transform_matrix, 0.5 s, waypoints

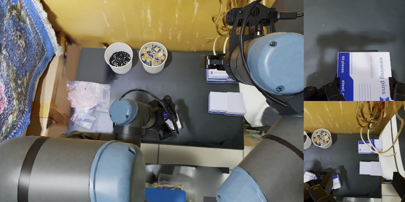R 371 -143 442, 46 0 -89, 4 -100 2, 88. L 328 -20 23, 16 -44 -88, -94 -35 1, 61. Camera 69 -3 1028, 32 5 -95, 8 -100 -3
right matrix: 0.889 0.045 0.456 0.371 0.049 -0.999 0.002 -0.143 0.455 0.021 -0.890 0.442; gripper: 0.088
left matrix: 0.309 -0.938 0.158 0.328 -0.828 -0.348 -0.440 -0.020 0.468 0.005 -0.884 0.023; gripper: 0.061

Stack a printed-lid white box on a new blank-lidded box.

left matrix: 0.311 -0.937 0.156 0.328 -0.827 -0.348 -0.441 -0.020 0.467 0.008 -0.884 0.066; gripper: 0.021
